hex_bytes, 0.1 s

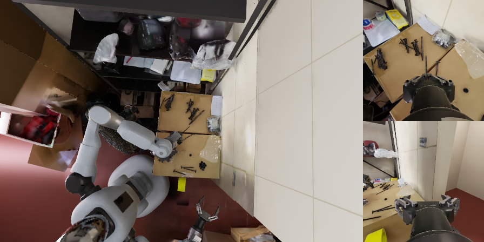R 184 1236 -327, 52 29 81, 84 0 -54, 102. L 2 1324 71, 34 89 30, 68 -1 -74, 3. Camera 1415, 0 99 12, 100 0 0

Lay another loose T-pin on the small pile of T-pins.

80080080080080080000087D79C84286780373AFFF
